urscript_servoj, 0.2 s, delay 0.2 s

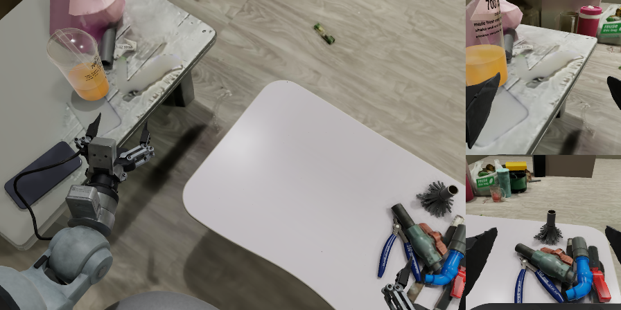R joints -97 73 30 130 13 -13 1, 424 -201 138, 96 16 -24, 16 -99 -1, 92. L joints 104 -78 -40 -121 -20 -3 -26, 351 433 84, 85 47 -22, 48 -88 -3, 92. Camera 134 11 930, 31 22 -93, 58 -82 0
servoj([-1.6858, 1.2768, 0.5267, 2.2608, 0.2303, -0.2260, 0.0126]) # right
rq_move(0) # right
servoj([1.8162, -1.3657, -0.6961, -2.1082, -0.3562, -0.0602, -0.4516]) # left
rq_move(0) # left

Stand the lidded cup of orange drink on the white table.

servoj([1.7578, -1.3524, -0.7300, -2.0123, -0.4219, -0.1533, -0.6408]) # left
